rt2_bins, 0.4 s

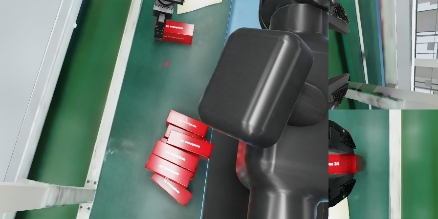R 296 -341 72, 11 0 -99, 0 -100 0, 40. L 374 339 279, 93 -24 -27, -25 -97 2, 82. Camera 183 174 994, 5 -26 -96, -98 -19 0

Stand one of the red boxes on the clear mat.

0 131 120 120 128 128 128 193 128 128 128 128 128 128 0
